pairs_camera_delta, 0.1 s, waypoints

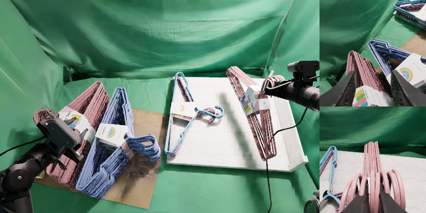R 386 -77 698, -20 -36 91, 98 -8 18, 9. L -240 60 608, 32 -46 83, 67 73 15, 40. Camera 910, -8 -54 -84

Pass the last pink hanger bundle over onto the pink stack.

R: position x=-44 y=+4 z=-41 rotation rx=+2.6 ry=-3.8 rz=-1.7 grip=-9 | L: position x=+19 y=+9 z=-10 rotation rx=+0.6 ry=+0.5 rz=+5.4 grip=+1
